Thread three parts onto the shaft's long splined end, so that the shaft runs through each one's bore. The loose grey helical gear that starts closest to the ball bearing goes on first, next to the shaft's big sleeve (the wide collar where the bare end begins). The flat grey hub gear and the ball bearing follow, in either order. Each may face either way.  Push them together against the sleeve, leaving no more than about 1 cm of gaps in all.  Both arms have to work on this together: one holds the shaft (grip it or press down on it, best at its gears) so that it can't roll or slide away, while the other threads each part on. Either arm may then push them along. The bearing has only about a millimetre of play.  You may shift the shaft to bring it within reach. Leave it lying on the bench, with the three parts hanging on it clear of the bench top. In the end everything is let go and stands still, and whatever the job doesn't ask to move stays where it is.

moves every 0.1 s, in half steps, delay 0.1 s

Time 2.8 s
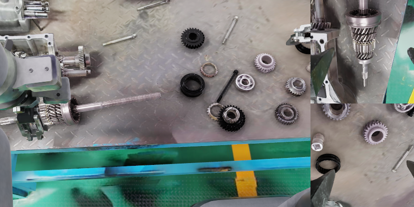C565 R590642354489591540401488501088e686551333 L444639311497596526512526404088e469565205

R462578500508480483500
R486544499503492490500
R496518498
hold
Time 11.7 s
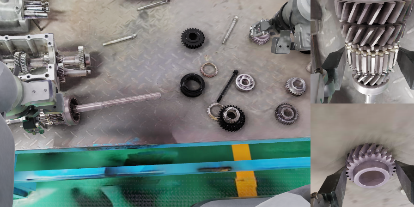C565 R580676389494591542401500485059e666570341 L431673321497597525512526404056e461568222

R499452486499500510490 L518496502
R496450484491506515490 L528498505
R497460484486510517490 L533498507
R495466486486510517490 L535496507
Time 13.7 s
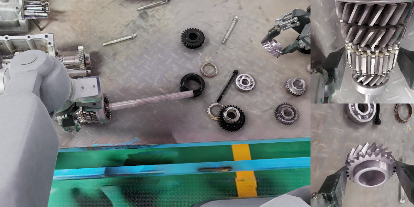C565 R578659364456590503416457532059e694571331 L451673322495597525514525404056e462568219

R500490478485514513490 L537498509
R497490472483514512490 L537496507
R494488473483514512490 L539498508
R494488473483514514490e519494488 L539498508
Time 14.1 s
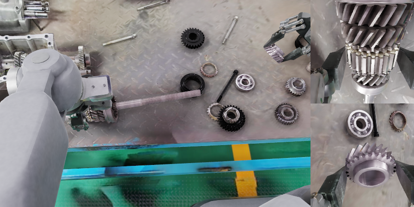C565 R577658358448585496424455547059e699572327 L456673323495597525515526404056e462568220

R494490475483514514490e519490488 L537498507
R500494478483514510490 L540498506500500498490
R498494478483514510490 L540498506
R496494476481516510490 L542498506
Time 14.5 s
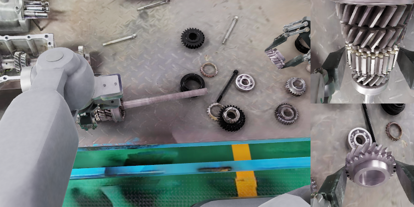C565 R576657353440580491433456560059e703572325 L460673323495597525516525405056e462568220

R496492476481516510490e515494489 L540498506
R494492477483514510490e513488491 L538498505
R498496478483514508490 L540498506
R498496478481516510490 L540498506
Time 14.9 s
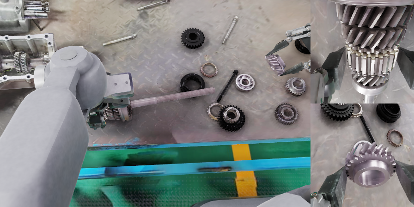C565 R575656348433574488443461572059e706573323 L465673324495597525516525405056e462568221

R496498478481516510490 L540498506
R496496480481516508490e509492493 L540498506
R494494479481516508490e506484497 L540498506
R498498482483514506490 L540498506
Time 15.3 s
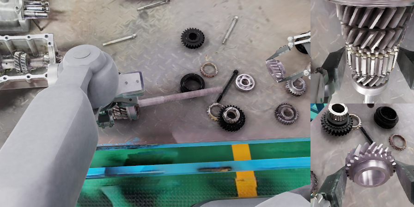C565 R575656344428568486454467582059e708574320 L469673324495597525516525405056e461568223

R496500484481514506490 L540498504
R496500484481516506490 L540498504
R494500483481516508490e504492496 L540500504
R494498483481516508490e502486498 L540500504500500498490
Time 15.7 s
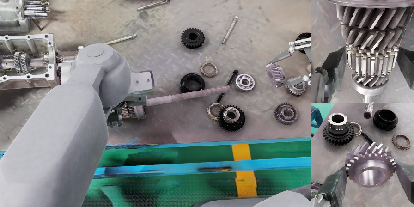C565 R574656341423562486466478592059e710574319 L475673325495597525516526405056e461568224

R497502486484514504490 L538498504
R495498487486512505490 L538498502
R495500491488510503490 L532500501
R495500491486512503490e498490504 L526500502
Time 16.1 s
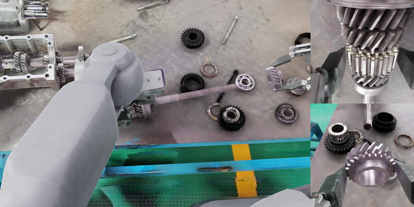C565 R573657338420558487476488596059e711574318 L479673326494597525517526405056e460568226

R493498491484516504490e496486504 L526500502
R493502491486510503490 L518500500
R491504491490506503490 L510502499e503506492
R490502495494504503490 L502502496
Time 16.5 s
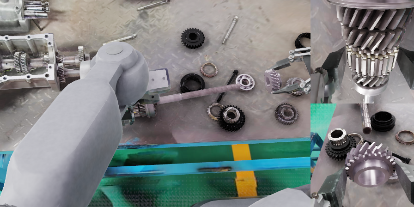C565 R572658337417555488485498599059e710573319 L481673326494597525516526405056e460568227

R494500497e493490507 L502502496
R496496500e493486507 L502502496
R500494504 L502502496
R498494504 L502502496
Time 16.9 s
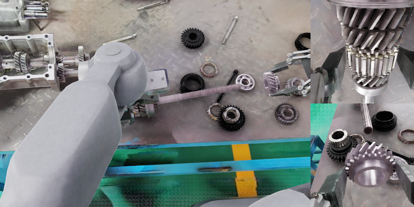C565 R571659336417554488486500599059e709572320 L481673326495597526516526405056e460569226

R498494504 L502502496
R498494502 L502502496
R498496502 L502502498
L502502498
L502502498
L502502498
R480502498
R460504496 L502502498
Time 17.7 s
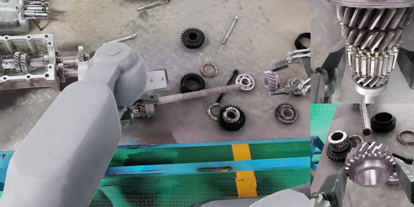C565 R570658337417554489486500599059e708572321 L481673326495597526516526405056e460569226

R450508493 L502502498
R452510494e454496536
R456510494e455492534
R461510492 L502502498
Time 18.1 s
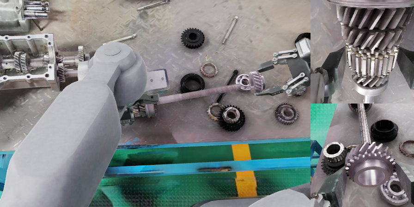C565 R562659336416553489487500599059e702573325 L481673326495597526516526405056e460569226

R467510493 L502502498
R472510493
R474508496e468492519
R474506496e466488519 L502502498
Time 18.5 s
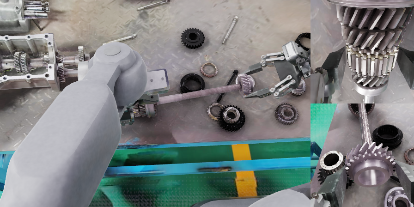C565 R554660335416554489486500599059e695573330 L481673326495597526516526405056e460569226

R466508495 L502502498
R458508494
R443510491 L502502498
R433512488 L502502498
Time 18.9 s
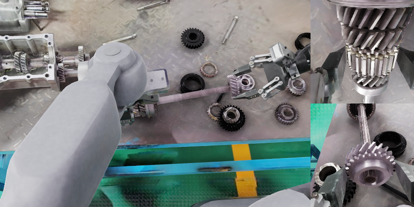C565 R548661335416554489486499599059e689572334 L481673326495597526516526405056e460569226

R447510489e444500523 L502502498
R447512489e440496523 L502502498
R440516492 L502502498
R451512491
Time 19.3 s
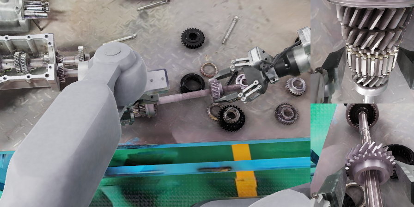C565 R535662333416554489486500599059e676574338 L481673326495597526516526405056e460569226

R449512489 L502502498
R436514492 L502502498
R447510491 L502502498
R447510491e445510507 L502502498
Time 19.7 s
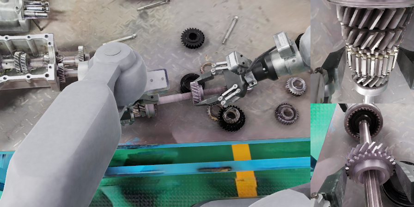C565 R524664331416554488486500599059e665577341 L481673326495597526516526405056e460569226

R438514494e437512506
R449514489 L502502498
R457512490
R458512496
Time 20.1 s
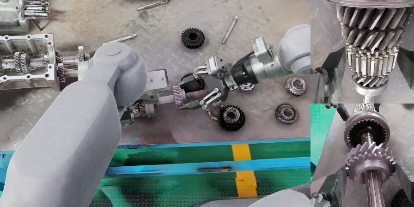C565 R513666329416554488486500599059e655579342 L481673326495597526516526405056e460569226

R456510494 L502502498
R470508495 L502502498
R476508498 L502502498
R480506498 L502502498
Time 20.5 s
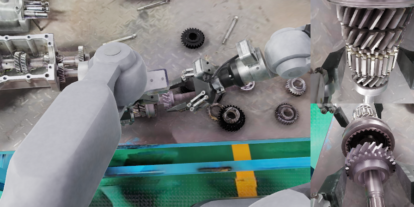C565 R507667328416554488486500599059e649581342 L481673326495597526516526405056e460569226

R482506498 L502502498
R484506497
R492506499
R492504497 L502502498
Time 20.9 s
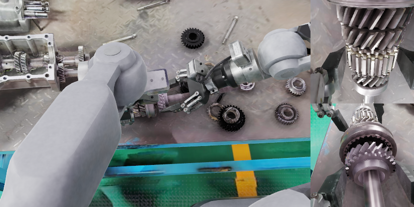C565 R503667328416554488486500599059e646582341 L481673326495597526516526405056e460569226

R490504499
R488504497 L502502498
R490504497 L502502498
R494506499
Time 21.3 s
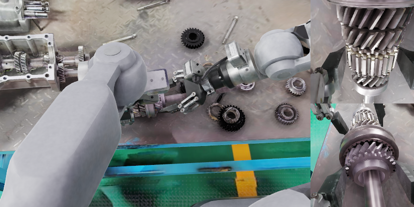C565 R501667328416554488486500599059e644583341 L481673326495597526516526405056e460569226

R496504500 L502502498
R498504500 L502502498
R498502498 L502502498
L502502498
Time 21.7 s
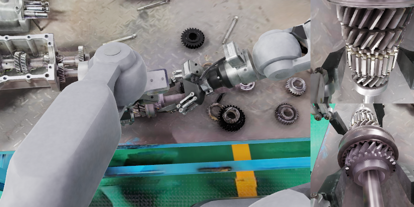C565 R501668328417554489486499599059e644583341 L481673326495597526516526405056e460569226

R498502496 L502502498
R498502496 L502502498
L502502498
L502502498
R500502496498500498520 L502502498
R502502498498500498520 L502502498
R502500498500500500518 L502502498
R506504501500500498507 L502502498
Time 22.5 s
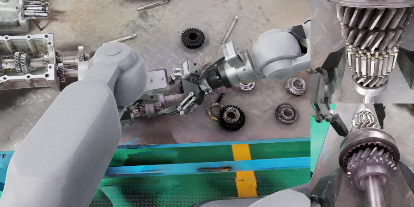C565 R500667328417554488486500599074e644583341 L481673326495597526516526405056e460569226

R520490502 L502502498
R536476503500500500500 L502502498
R572456503 L502502498
R603446497 L502502498
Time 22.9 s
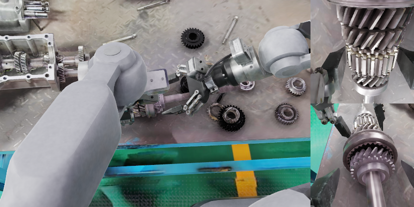C565 R505664328416553488486500599077e649579341 L481673326495597526516526405056e460569226

R611452494512488499500 L502502498
R607468490524476498500 L502502498
R599482489534468497500 L502502498
R593486491541464496500e562444486 L502502498
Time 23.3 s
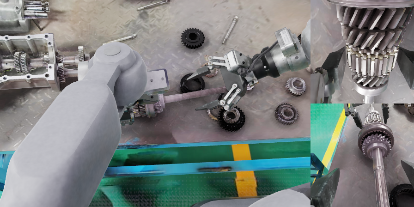C565 R524654326417554485475488596077e665568341 L481673326495597526516526405056e460569226

R589490490541462492500e556444483 L502502498
R589492492539464492500 L502502498
R587494492541464492500 L502502498
R589498492541464490500 L502502498
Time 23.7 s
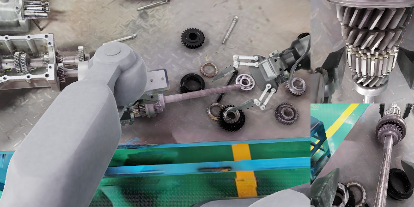C565 R540652324424562480450463578077e675556338 L481673326495597526516526405056e460569226

R587498490539464486500 L502502498
R585500492539464486500 L502502498
R579502491539462486500 L502502498
R579504491540464484500 L502502498
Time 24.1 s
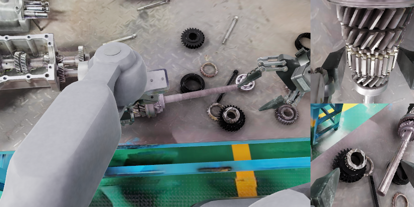C565 R556651322435574481428449548077e680543333 L481673326495597526516526405056e460569226

R575504493540464484500e517450473 L502502498
R573506491540464484500e517454473 L502502498
R569508492538464483500 L502502498
R567508490538464481500 L502502498
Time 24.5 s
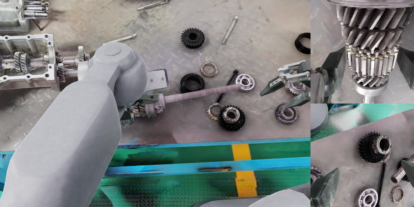C565 R568652321446583487416448516077e682534329 L481673326495597526516526405056e460569226

R563510492538464481500 L502502498
R561512492538462483500 L502502498
R559516493538462483500 L502502498
R555518493538462481500 L502502498
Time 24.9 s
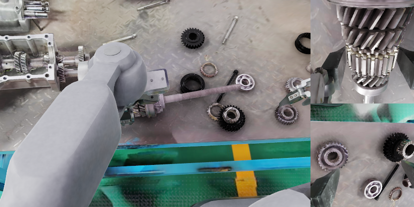C565 R581654320459591500412461474077e679523324 L481673326495597526516526405056e460569226

R549520492538462481500 L502502498
R545520494538462483500e468484501 L502502498
R537526495538462485500e465500511 L502502498
R527530494535462487500 L502502498
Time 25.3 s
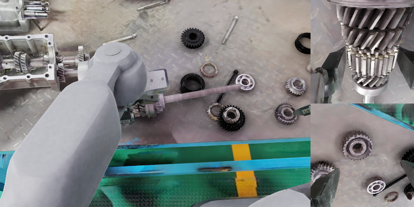C565 R589657321468593517421483442077e672518323 L481673326495597526516526405056e460569226

R519530492527470490500 L502502498
R513526493521478492500e472528525 L502502498
R510516497511490495500e496528520 L502502498
R503508490 L502502498
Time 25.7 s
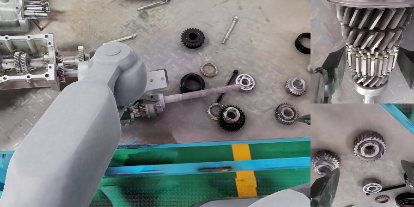C565 R592661321469590529433501425077e664520327 L481673326495597526516526405056e460569226

L502502498
L502502498
L502502498
L502502498
L502502498
L502502498
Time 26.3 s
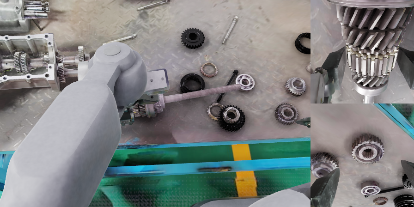C565 R592661320468590529434501425077e664522328 L481673326495597526516526405056e460569226

R498514504 L502502498
R493528507 L502502498
R489542513e505562533 L502502498
R487542513e515572536 L502502498
R487532507 L502502498
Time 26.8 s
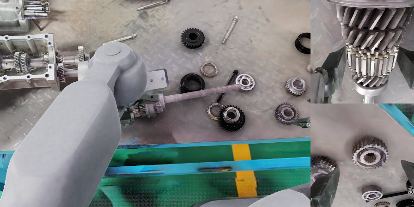C565 R591667322469590529434501425077e663528332 L481673326495597526516526405056e460569226

R487526507 L502502498
R489522509e515544515 L502502498
R491522509e523548514 L502502498
R491518505 L502502498
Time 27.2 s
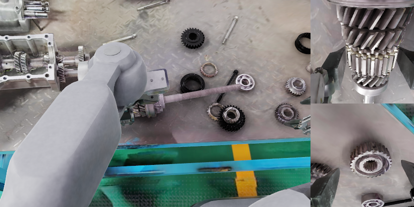C565 R589672323469591529434501425077e665537336 L481673326495597526516526405056e460569226

R491514507 L502502498
R493510507 L502502498
R493510507e520530506 L502502498
R495510506e524536506 L502502498
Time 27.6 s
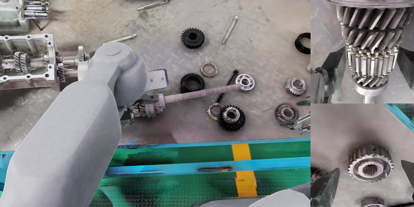C565 R588675324469591529434501425077e666542337 L481673326495597526516526405056e460569226

R493512505 L502502498
R493506505 L502502498
R495502506 L502502498
R496500502e510510501 L502502498
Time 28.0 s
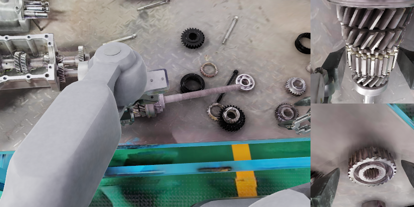C565 R588676324469591529433500426077e669546338 L481673326495597526516526405056e460569226

R496500502e510510501 L502502498
R498500502 L502502498
R500498504
L502502498
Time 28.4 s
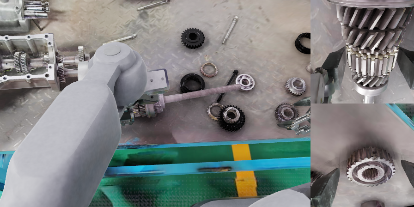C565 R587677324469591528433500425077e670548338 L481673326495597526516526405056e460569226

L502502498
L502502498
L502502498
L502502498
R498500502 L502502498
R496500504 L502502498
R498502502500500500460 L502502498
R500502498498500500460e508508501 L502502498
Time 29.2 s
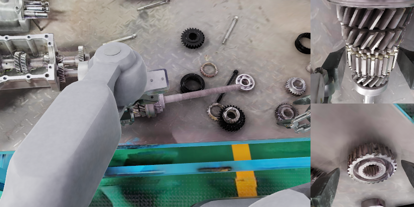C565 R587676325469590529433501425073e670548338 L481673326495597526516526405056e460569226

R500502496498500500460e508508501 L502502498
R500502498500500500460 L502502498
R500502498500500500460 L502502498
R500502498500500500460 L502502498
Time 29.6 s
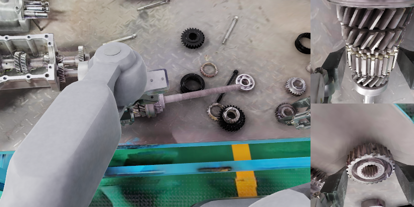C565 R587676325469590529433501425056e671548338 L481673326495597526516526405056e460569226

L502502498
L502502498
L502502498
L502502498
L502502498
L502502498
L502502498
L502502498
R498474500500502502490 L502502498
R496446504501502506490 L502502498
R489438511489520511490 L502502498
R487448513473540514490 L502502498
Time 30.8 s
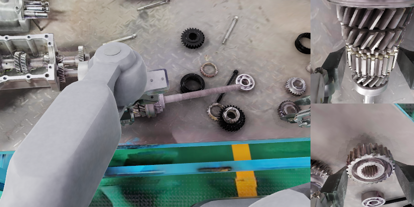C565 R587672325468590529433500426056e673546337 L481673326495597526516526405056e460569226

R478454522468546515490 L502502498
R475456530468546517490 L502502498
R475462528468546517490 L502502498
R478468526466546517490 L502502498
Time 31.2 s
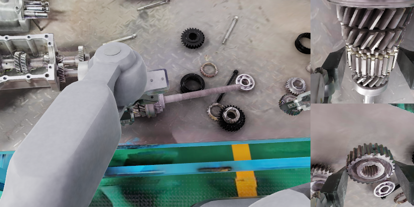C565 R585664326467593516413476457056e686546332 L481673326495597526516526405056e460569226

R478474524466546517490 L502502498
R479476526466546517490 L502502498
R480480524464544519490e544542484 L502502498
R480482524464544519490e542546484 L502502498
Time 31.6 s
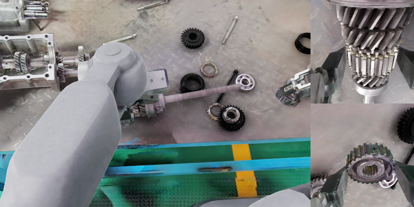C565 R581660329460592503408460494056e694551329 L481673326495597526516526405056e460569226

R480486522462544519490 L502502498
R478486522462544519490 L502502498
R482490524462544519490 L502502498
R482492522462544519490 L502502498
